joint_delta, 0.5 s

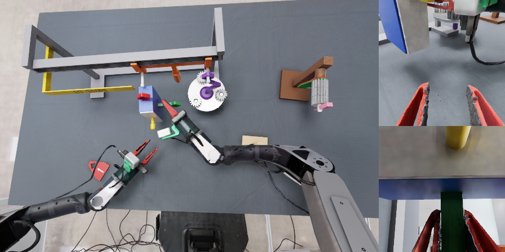R joints -1 165 -76 -136 -49 3, 468 104 147, 75 66 1, 1 -2 100, 18. L joints 19 117 -51 156 36 -106, 326 177 75, 73 -64 -24, -67 -74 -2, 36. Camera 304 -8 717, 15 7 -99, -2 -100 -7

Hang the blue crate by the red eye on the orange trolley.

R502499500504494493485 L500500500500500500501
